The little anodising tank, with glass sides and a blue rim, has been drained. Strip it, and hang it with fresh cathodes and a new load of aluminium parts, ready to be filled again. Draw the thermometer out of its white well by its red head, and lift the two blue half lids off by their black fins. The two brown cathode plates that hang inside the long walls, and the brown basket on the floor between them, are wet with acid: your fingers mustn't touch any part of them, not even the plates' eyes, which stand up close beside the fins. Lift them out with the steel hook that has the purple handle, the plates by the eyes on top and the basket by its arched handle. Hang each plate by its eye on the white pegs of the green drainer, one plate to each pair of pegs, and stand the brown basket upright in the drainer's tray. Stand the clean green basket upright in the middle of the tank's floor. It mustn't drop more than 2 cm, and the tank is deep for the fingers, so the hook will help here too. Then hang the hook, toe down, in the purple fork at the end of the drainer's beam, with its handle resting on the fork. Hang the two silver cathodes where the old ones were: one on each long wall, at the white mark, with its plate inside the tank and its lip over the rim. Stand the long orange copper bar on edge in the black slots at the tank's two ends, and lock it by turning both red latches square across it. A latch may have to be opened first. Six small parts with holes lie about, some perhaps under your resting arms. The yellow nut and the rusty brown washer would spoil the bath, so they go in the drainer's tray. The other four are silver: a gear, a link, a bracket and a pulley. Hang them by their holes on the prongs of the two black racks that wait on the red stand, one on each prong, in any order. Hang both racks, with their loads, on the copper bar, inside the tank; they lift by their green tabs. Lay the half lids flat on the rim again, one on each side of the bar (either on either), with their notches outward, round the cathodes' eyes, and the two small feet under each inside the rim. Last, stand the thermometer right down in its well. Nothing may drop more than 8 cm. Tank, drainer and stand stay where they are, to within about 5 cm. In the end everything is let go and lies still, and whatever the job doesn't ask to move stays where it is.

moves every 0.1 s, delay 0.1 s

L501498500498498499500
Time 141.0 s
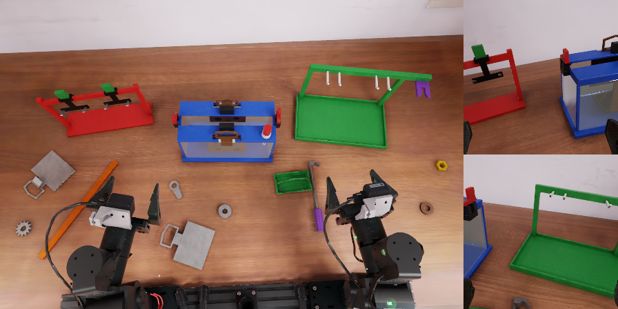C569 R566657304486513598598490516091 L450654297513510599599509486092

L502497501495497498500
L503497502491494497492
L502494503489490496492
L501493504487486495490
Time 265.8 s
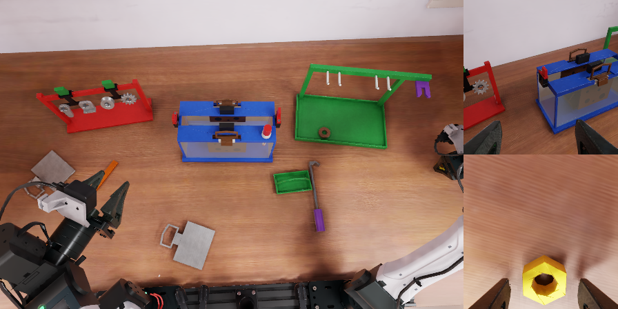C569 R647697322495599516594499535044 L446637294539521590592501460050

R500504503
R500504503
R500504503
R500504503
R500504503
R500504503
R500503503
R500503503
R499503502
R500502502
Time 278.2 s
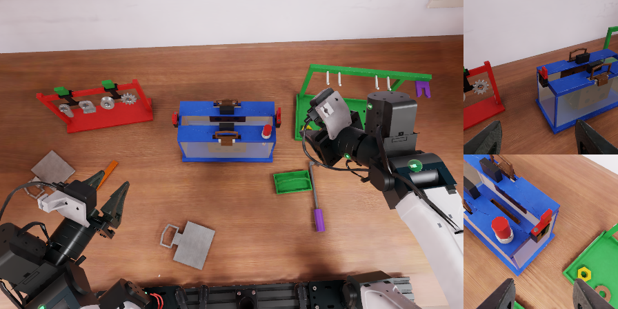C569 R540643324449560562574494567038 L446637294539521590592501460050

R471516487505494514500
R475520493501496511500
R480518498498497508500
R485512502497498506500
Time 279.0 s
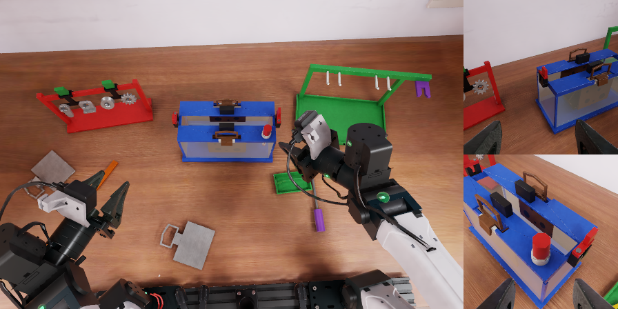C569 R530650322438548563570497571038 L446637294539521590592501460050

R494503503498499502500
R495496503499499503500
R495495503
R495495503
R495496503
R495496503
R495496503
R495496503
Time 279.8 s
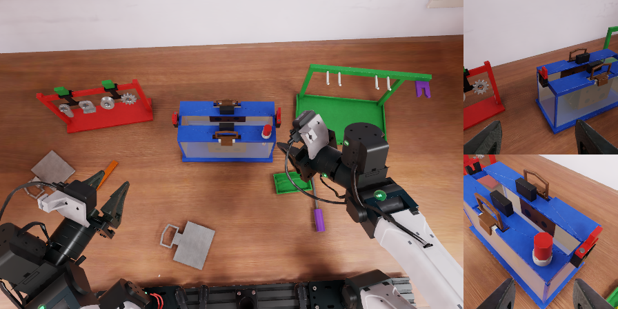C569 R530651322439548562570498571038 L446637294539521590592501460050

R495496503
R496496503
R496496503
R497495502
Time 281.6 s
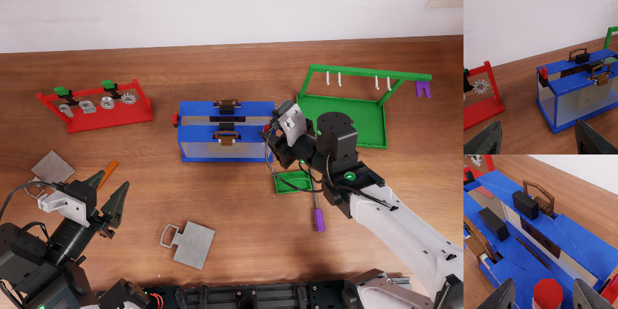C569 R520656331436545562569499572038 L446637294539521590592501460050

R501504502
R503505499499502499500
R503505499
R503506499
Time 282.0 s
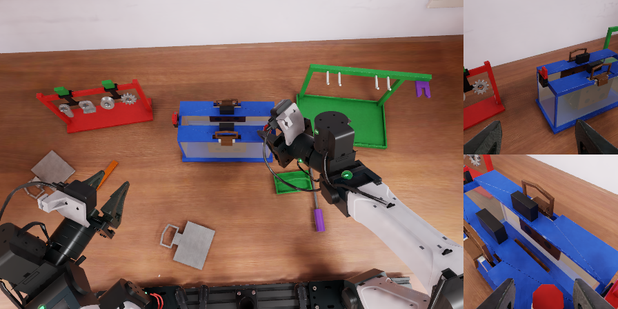C569 R520656332436545562570500572038 L446637294539521590592501460050

R503506499
R503506499
R504506499
R503506498
R503505498
R503506498
R503505498
R503505498
R503505498
R503505498
R503505498
R503505498
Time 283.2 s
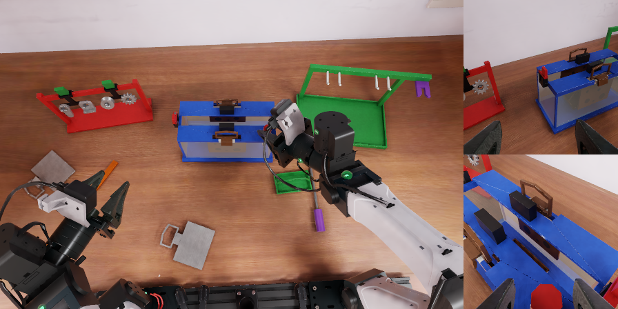C569 R520656332437546563570499571038 L446637294539521590592501460050

R502505498
R502504498
R501503498
R501502499
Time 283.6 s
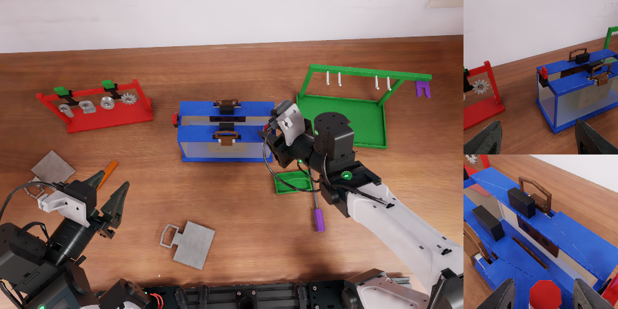C569 R520657332438546563571499571038 L446637294539521590592501460050

R501502499
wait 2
R500501499499500500461
R501501499499500500461
R500500499500500500484
R500500499500500500484
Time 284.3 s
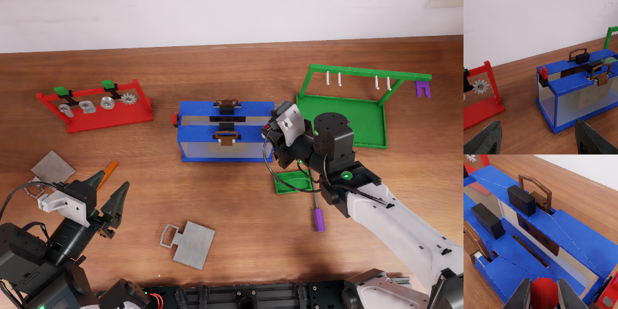C569 R520658331438547563571500571017 L446637294539521590592501460050

R500500499500500500484
R502490499503500501490
R504479498506501502490
R504471496508500503490
R503467495509500503490
R502469494508500503490
R502471493507500503490
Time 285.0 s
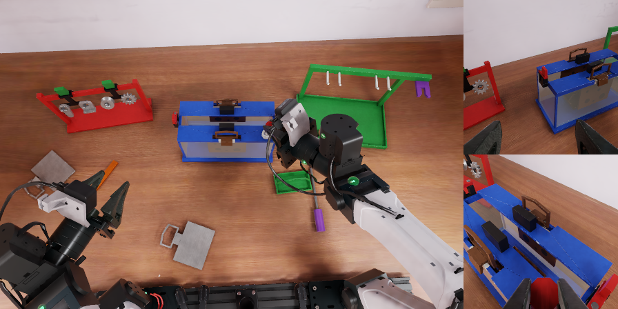C569 R521649330436540566571496570017 L446637294539521590592501460050

R503471492507500503490
R503471491507500503490
R503468490508500503490
R503466488508500503490
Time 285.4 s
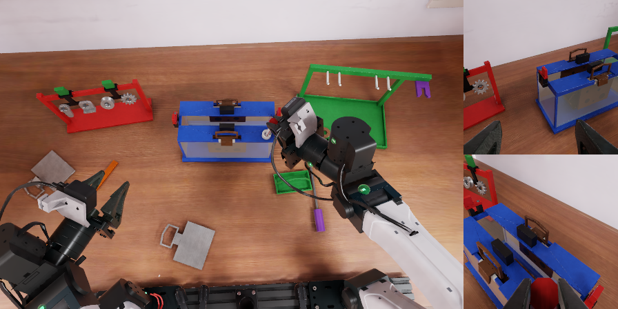C569 R522640327435533569571493570017 L446637294539521590592501460050

R502455491508499503490
R500444495508499503490
R503447499507499500490
R508453500506498498490
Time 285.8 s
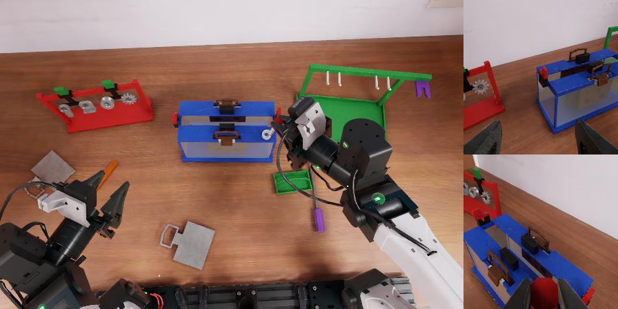C569 R523631325435531570571492570017 L446637294539521590592501460050

R517478497501497492490
R524494497498496488490
R522499497499495488490
R517495498501494490490
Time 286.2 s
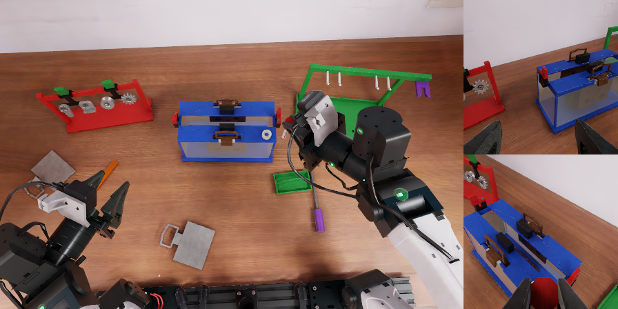C569 R531634323440546565571491570017 L446637294539521590592501460050

R514495500501494491490
R514499501499494491490
R515501502499495491490
R516501503499495491490
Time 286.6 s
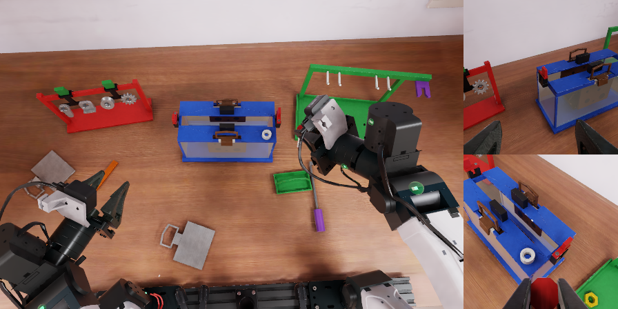C569 R537638321445558560568490573017 L446637294539521590592501460050

R516500503499495491490
R517499504499495491490
R522505502497495488490
R527510501495495485490
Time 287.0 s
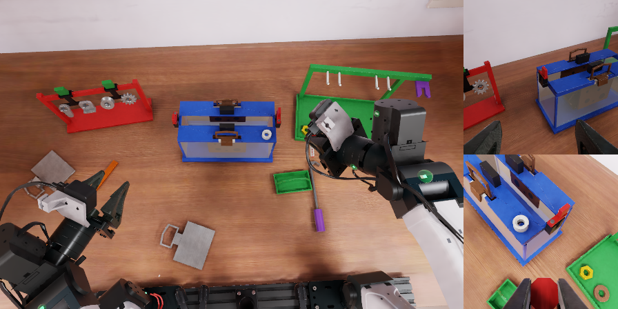C569 R543644319451569552565490575017 L446637294539521590592501460050

R522505503498495488490
R525507505498495486490
R530510503496495485490
R525507505497496487490
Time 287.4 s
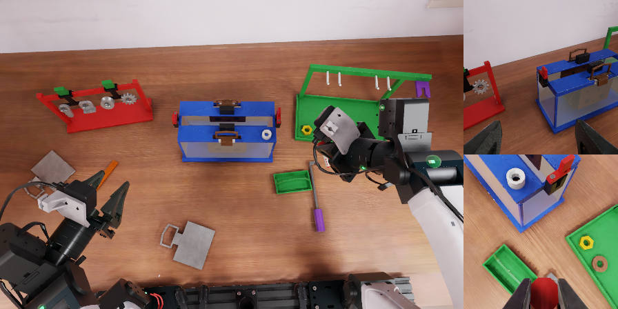C569 R551650316459581542561490579017 L446637294539521590592501460050

R527510505496495486490
R531512503494495484490
R527509504496496486490
R529512504496496485490
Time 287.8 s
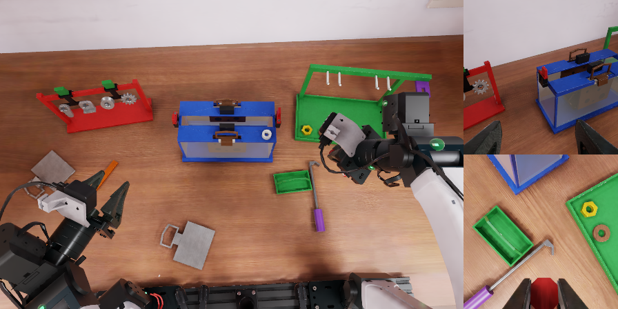C569 R559657314470590531557491582017 L446637294539521590592501460050

R533514502494496484490
R528511503495497486490
R531513503493496485490
R534515502492496484490
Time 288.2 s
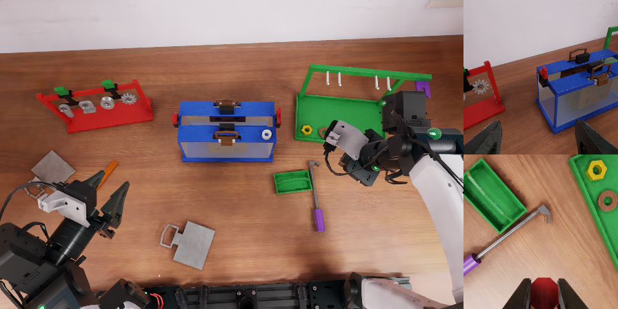C569 R567663312483596522553491584017 L446637294539521590592501460050

R529512503494497487490
R525512501494497488490
R523512498494497489490
R524516495491497489490
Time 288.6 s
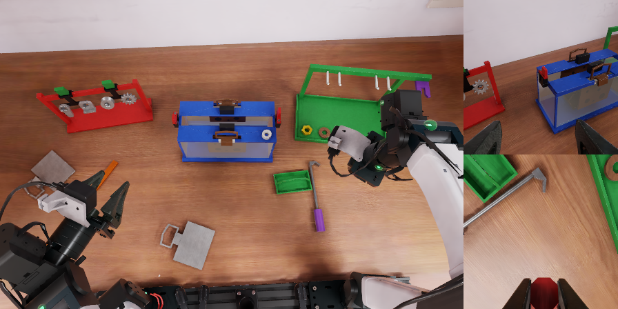C569 R574668311494599514550491586017 L446637294539521590592501460050

R525519492490498489490
R530524491488497486490
R535528490486497484490
R530524491488497487490
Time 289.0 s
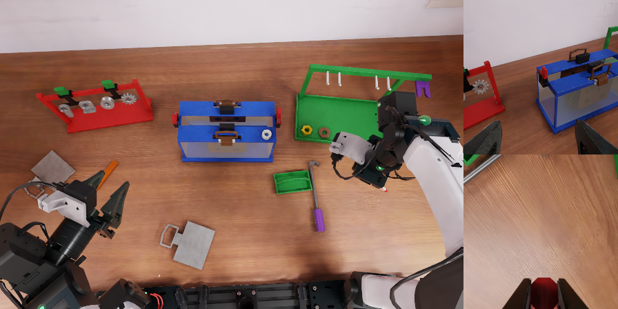C569 R581675309507600502547495588017 L446637294539521590592501460050

R533523491488497485490
R536524492488496483490
R530521493490497486490
R531524491488497486490
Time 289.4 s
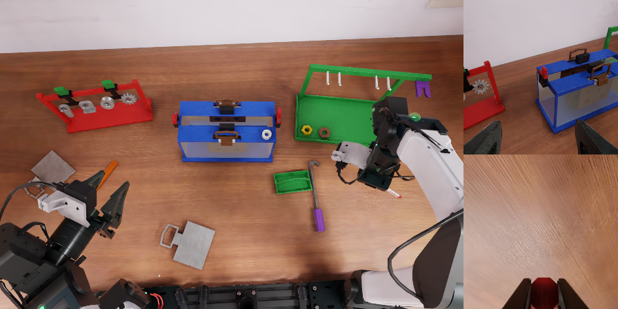C569 R590682306521597490545499590017 L446637294539521590592501460050

R531525492489497486490
R528524492490498488490
R520524492492498491490
R513523496495498495490
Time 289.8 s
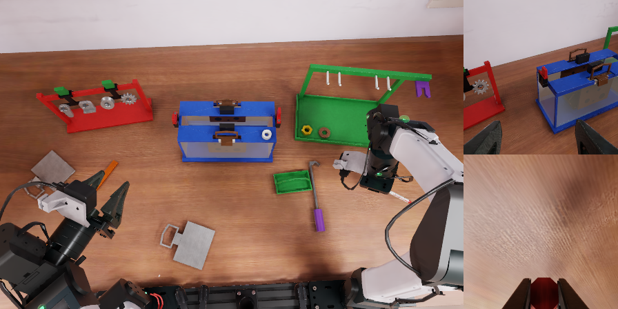C569 R596689305533593484543501590017 L446637294539521590592501460050

R509523496496499497490
R507520495496499498490
R506516496497499499490
R506514497497499499490
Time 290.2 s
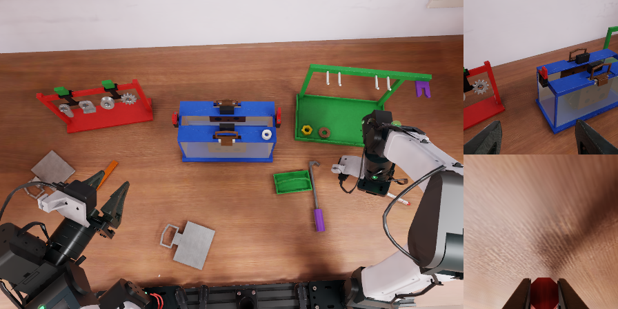C569 R597695304535592483542501591017 L446637294539521590592501460050

R505514497497499499490
R505513496
R504507499499500499490
R503501503501501499490
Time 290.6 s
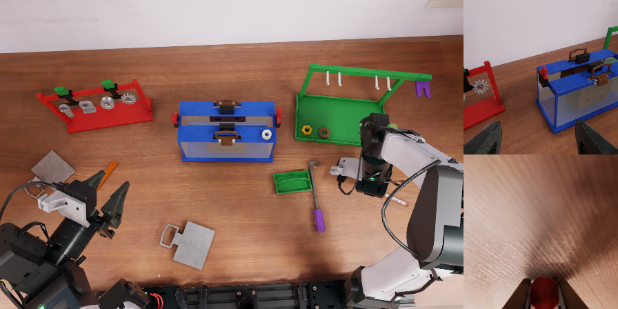C569 R598698304536592482542501591017 L446637294539521590592501460050

R502501503
R502501503
R502501503
R502501503
R502501503
R502501503
R502501503
R502501502
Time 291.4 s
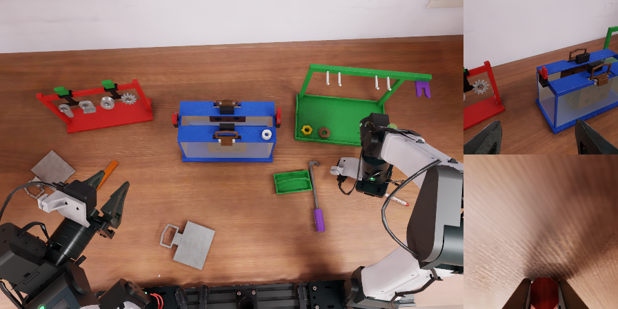C569 R598698305536592483542500591017 L446637294539521590592501460050

R502501502
R502501502
R501501502
R501501502
R501501502
R501501502
R501501502
R501501502
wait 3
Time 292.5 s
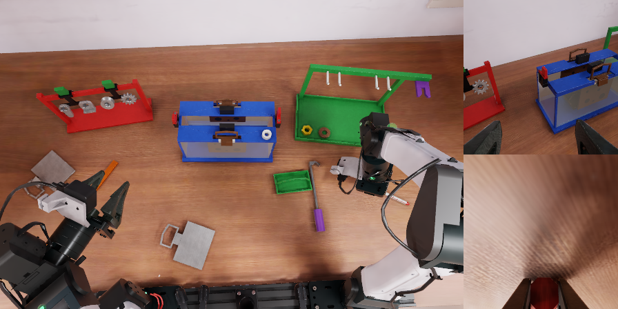C569 R598698305537591483542500591017 L446637294539521590592501460050

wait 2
R500501499500500501519
R500501499500500501519
R500501499499500501515
R498501497
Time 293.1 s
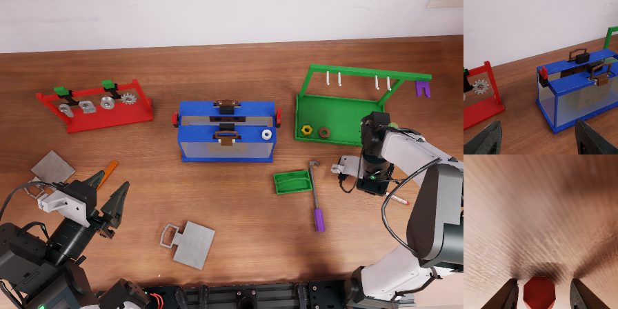C569 R599698306537591484543499590035 L446637294539521590592501460050

R498501497
R498501497
R494486503502500502500
R491470509505500502500
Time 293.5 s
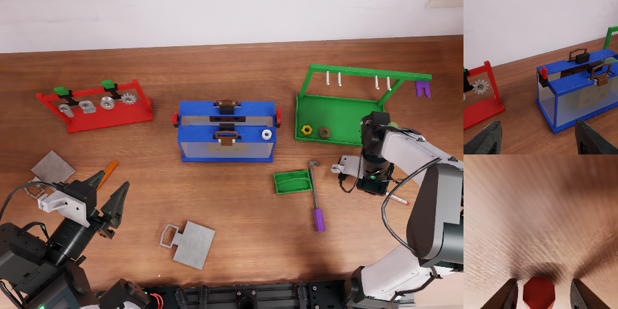C569 R599697306537591483543500590035 L446637294539521590592501460050

R486453513507501502500
R482439516510503502500
R473440520516509503500
R467449523519515504500
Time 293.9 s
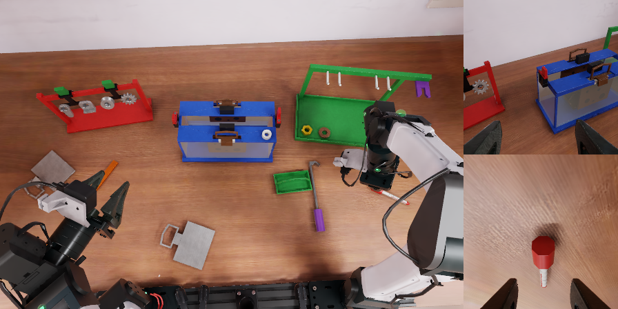C569 R595683308535592484546499589035 L446637294539521590592501460050

R464459520520520505493
R463463518520523505493
R463462517520524506493
R463461517520525506500
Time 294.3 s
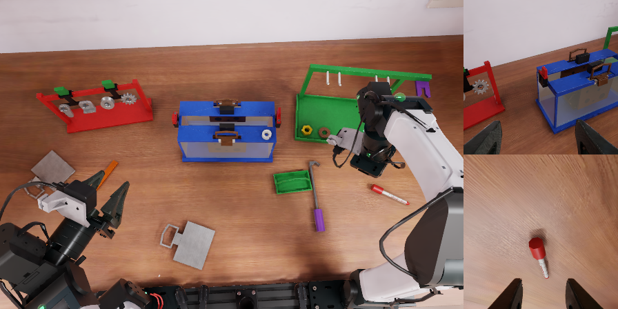C569 R585674314529595492562488577027 L446637294539521590592501460050

R463460516521525506494
R463460515520525506500
R464459514520525506494
R465459515520525507500
